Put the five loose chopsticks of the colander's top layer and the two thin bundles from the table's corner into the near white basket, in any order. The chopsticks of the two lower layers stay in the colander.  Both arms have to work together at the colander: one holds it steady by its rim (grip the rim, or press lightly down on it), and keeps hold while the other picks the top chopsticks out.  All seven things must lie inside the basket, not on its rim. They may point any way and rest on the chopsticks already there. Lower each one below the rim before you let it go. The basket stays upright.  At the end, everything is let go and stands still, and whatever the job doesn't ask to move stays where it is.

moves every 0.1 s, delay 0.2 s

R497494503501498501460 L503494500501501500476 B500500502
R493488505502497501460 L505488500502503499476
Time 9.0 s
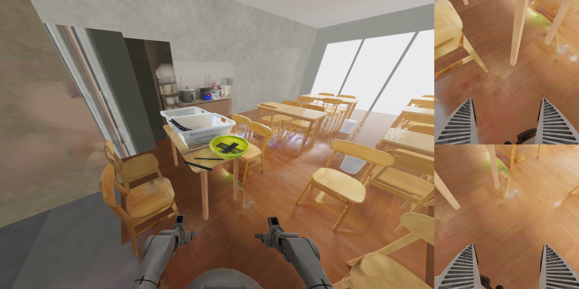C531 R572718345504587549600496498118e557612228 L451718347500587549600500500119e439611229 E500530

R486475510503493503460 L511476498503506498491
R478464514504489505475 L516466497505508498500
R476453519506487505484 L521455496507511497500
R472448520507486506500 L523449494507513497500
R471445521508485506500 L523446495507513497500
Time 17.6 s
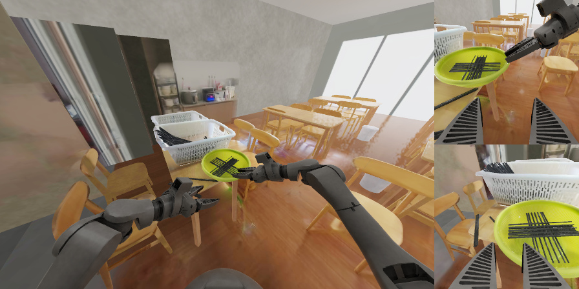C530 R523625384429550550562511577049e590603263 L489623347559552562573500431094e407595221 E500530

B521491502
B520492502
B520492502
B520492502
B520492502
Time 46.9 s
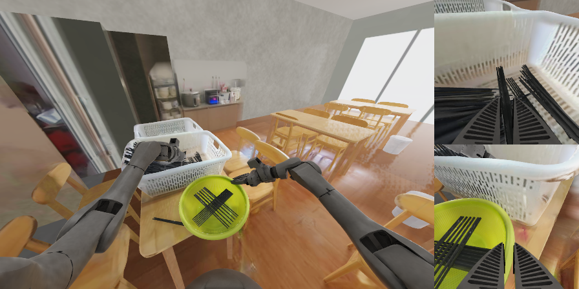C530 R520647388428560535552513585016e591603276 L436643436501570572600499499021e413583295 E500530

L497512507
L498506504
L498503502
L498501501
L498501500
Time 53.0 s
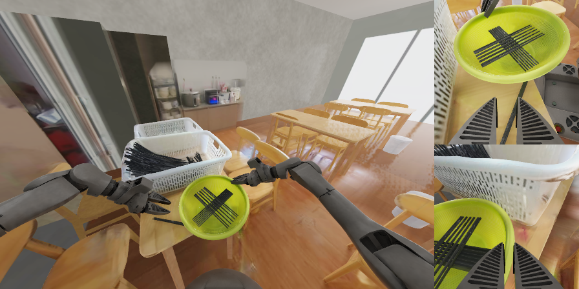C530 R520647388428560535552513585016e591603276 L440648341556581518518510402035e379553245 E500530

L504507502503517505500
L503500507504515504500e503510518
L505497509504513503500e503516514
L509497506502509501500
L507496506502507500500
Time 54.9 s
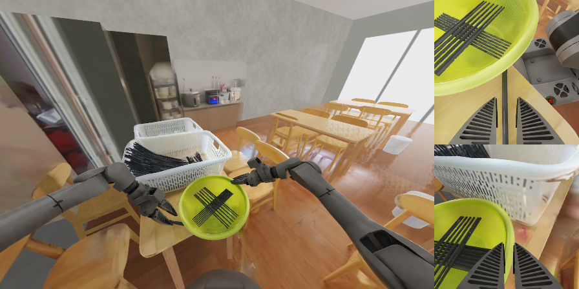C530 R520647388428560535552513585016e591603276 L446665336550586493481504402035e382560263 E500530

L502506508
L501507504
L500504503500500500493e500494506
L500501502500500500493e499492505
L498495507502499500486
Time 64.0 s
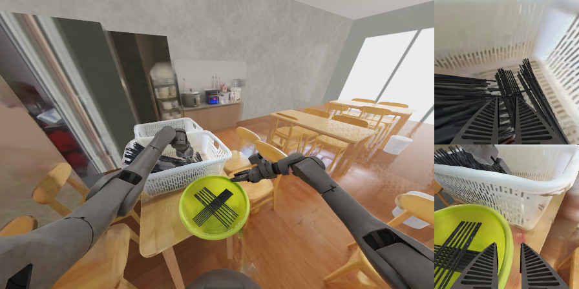C530 R521637389427558537553512584042e592602276 L444634438492575566599500512029e418571306 E500530

R499484493504499504500 L496463498514515501500
R498492496501499503500 L494468499513513500500
R498496498 L495473499512512500500
R497496498 L495481499508508500500
R497496499 L496489499505505500500
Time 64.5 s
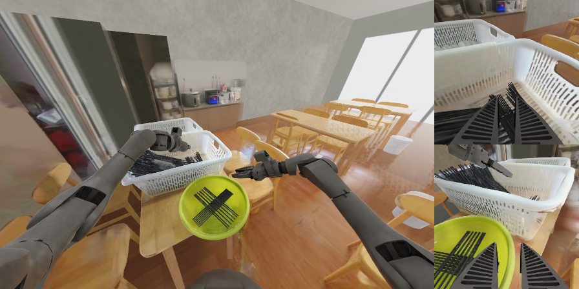C530 R522631387424552540552511585042e594603272 L445616437512557581599499486029e402571294 E500530

R497496499 L499494500503503500500
R497496499 L499497501
R497496499
R497496499
R498496499
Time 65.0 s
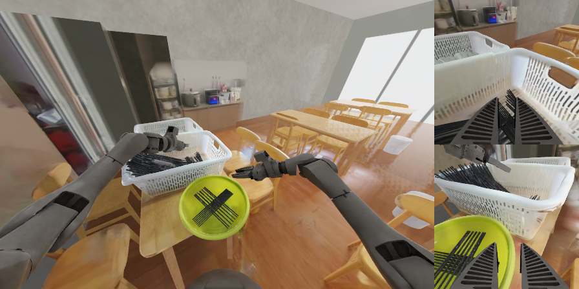C530 R522631387424552539552511585042e594603272 L444613437516554583598500481029e397569290 E500530

R499497500
hold
hold
hold
hold
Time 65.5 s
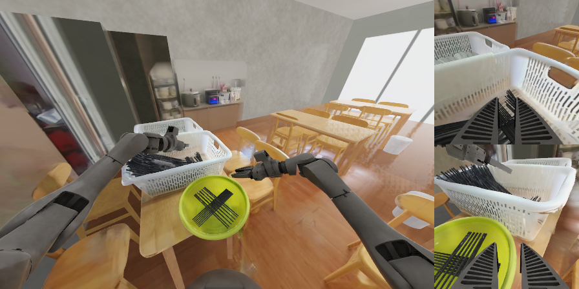C530 R522630386424551539551511585042e594603273 L444613437516553583598500481029e397569290 E500530

hold
hold
hold
hold
hold
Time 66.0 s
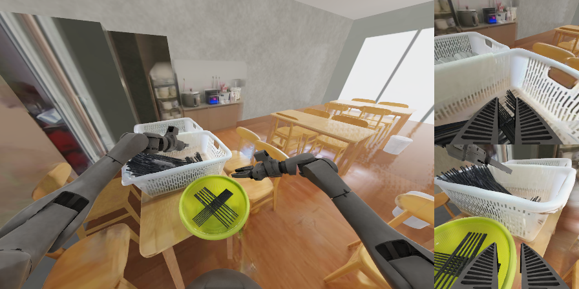C530 R522630386423551539551511585042e594603273 L444613437516553583598500481029e397569290 E500530

hold
hold
hold
hold
hold
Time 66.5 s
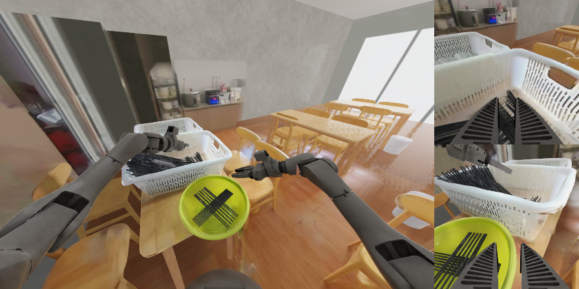C530 R522630386423551539551511585042e594603273 L444613437516553583598500481029e397569290 E500530

done
